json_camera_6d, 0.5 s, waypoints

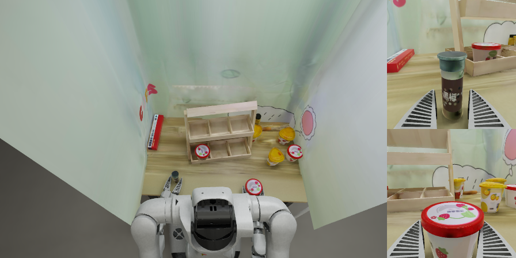R 358 360 1386, 7 -76 65, 100 4 -5, 102. L -111 317 1462, 26 -65 71, 96 21 -16, 60. Camera 1434, -3 -53 -85
{"right": {"position": [0.358, 0.360, 1.386], "rotation": [-0.010, -0.651, -0.759, 0.998, 0.044, -0.051], "gripper": 0.102}, "left": {"position": [-0.111, 0.317, 1.462], "rotation": [0.047, -0.726, -0.686, 0.965, 0.211, -0.157], "gripper": 0.060}}

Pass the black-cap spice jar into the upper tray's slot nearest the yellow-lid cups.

{"right": {"position": [0.358, 0.361, 1.388], "rotation": [-0.009, -0.654, -0.757, 0.998, 0.045, -0.050], "gripper": 0.092}, "left": {"position": [-0.111, 0.316, 1.463], "rotation": [0.039, -0.726, -0.686, 0.966, 0.204, -0.161], "gripper": 0.047}}
